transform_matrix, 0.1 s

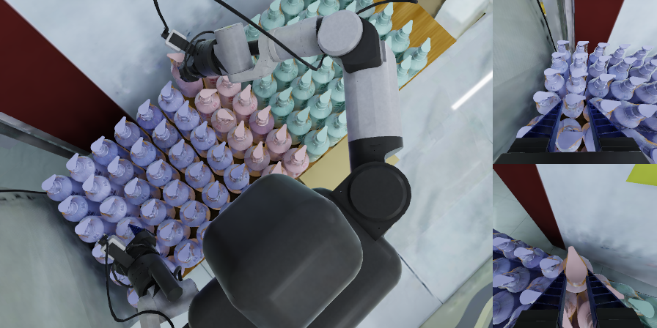R 584 -201 279, 66 24 -71, 36 -93 2, 33. L 330 240 260, 80 7 -59, 9 -100 0, 50. Camera 119 -17 1230, 12 -12 -99, -69 -72 0
right matrix: 0.659 0.358 0.662 0.584 0.265 -0.934 0.241 -0.201 0.704 0.017 -0.710 0.279; gripper: 0.033
left matrix: 0.589 0.089 0.803 0.330 0.054 -0.996 0.071 0.240 0.806 0.001 -0.591 0.260; gripper: 0.050

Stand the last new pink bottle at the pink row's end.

right matrix: 0.663 0.360 0.656 0.581 0.268 -0.933 0.241 -0.200 0.699 0.016 -0.715 0.241; gripper: 0.000
left matrix: 0.589 0.089 0.803 0.331 0.054 -0.996 0.071 0.240 0.807 0.001 -0.591 0.260
